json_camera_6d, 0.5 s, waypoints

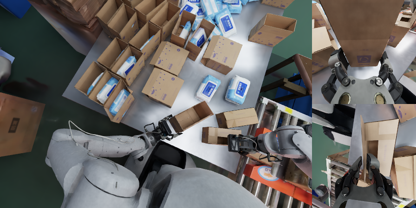R 365 203 701, -45 30 84, 13 -91 39, 12. L 113 110 779, 86 -44 25, 48 86 -15, 98. Camera 858, 1 -19 -98
{"right": {"position": [0.365, 0.203, 0.701], "rotation": [-0.883, -0.288, -0.371, 0.132, -0.910, 0.392], "gripper": 0.012}, "left": {"position": [0.113, 0.110, 0.779], "rotation": [0.150, -0.249, -0.957, 0.481, 0.864, -0.149], "gripper": 0.098}}

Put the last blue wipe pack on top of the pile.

{"right": {"position": [0.365, 0.204, 0.701], "rotation": [-0.882, -0.289, -0.371, 0.133, -0.910, 0.392], "gripper": 0.011}, "left": {"position": [0.111, 0.111, 0.791], "rotation": [0.155, -0.248, -0.956, 0.486, 0.862, -0.145], "gripper": 0.120}}
